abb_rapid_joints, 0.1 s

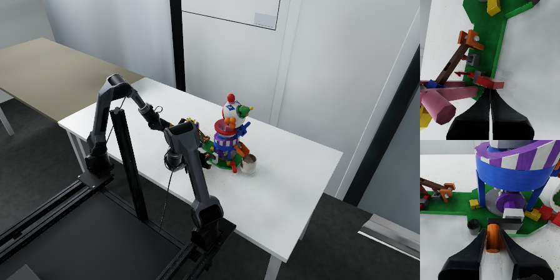R joints 66 120 -47 84 -55 -24, 314 -52 51, 87 -9 -48, -10 -99 0, 15. L joints -20 112 -43 24 -24 47, 387 118 31, 61 -37 -70, -78 -12 -61, 0. Camera -458 -636 948, 63 45 -63, 59 -81 1
T_ROB_R: MoveAbsJ [65.6,120.3,-46.6,84.0,-55.1,-23.7], vmax, fine, tool0;
T_ROB_R: g_MoveTo 15.0;
T_ROB_L: MoveAbsJ [-20.3,111.6,-42.5,23.6,-24.0,46.6], vmax, fine, tool0;
T_ROB_L: g_MoveTo 0.0;

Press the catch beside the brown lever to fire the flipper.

T_ROB_R: MoveAbsJ [65.2,120.3,-46.6,84.3,-53.6,-24.1], vmax, fine, tool0;
T_ROB_R: g_MoveTo 0.0;
T_ROB_L: MoveAbsJ [-18.1,111.3,-41.7,24.9,-23.9,46.2], vmax, fine, tool0;
